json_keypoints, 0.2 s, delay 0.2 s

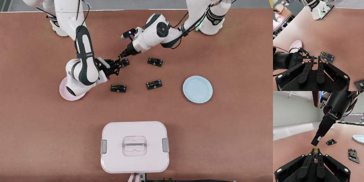R 337 -104 111, -70 62 -36, 67 74 -2, 16. L 318 -88 146, -11 -61 -78, -69 61 -38, 18. Camera 869 28 1034, -35 -3 -94, -1 100 -2
{"right": {"points": [421.2, -177.7, 155.1, 325.3, -117.3, 111.7, 349.6, -90.2, 111.0]}, "left": {"points": [331.1, -14.8, 239.8, 304.5, -76.5, 138.5, 331.1, -100.0, 153.1]}}

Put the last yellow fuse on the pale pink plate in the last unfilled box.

{"right": {"points": [417.9, -179.7, 157.6, 327.4, -113.7, 113.4, 340.7, -98.8, 112.9]}, "left": {"points": [331.1, -14.8, 239.8, 304.7, -76.6, 138.6, 331.0, -99.9, 153.1]}}
